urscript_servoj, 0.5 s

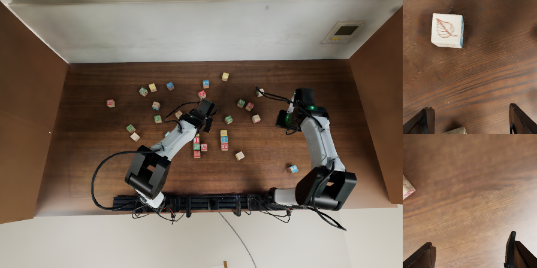R joints -10 91 71 -57 2 10, 332 -318 130, 23 -8 -97, -30 -95 1, 55. L joints -32 104 69 -30 -7 -11, 368 43 75, 41 -12 -90, -29 -96 -1, 55. Camera 38 53 933, 30 0 -95, -1 -100 0
servoj([-0.1824, 1.5927, 1.2397, -0.9863, 0.0358, 0.1714]) # right
rq_move(115) # right
servoj([-0.5569, 1.8081, 1.2009, -0.5246, -0.1205, -0.1899]) # left
rq_move(114) # left

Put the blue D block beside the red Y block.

rq_move(113) # right
servoj([-0.3032, 1.8076, 1.1996, -0.4002, 0.1176, 0.2466]) # left
rq_move(113) # left
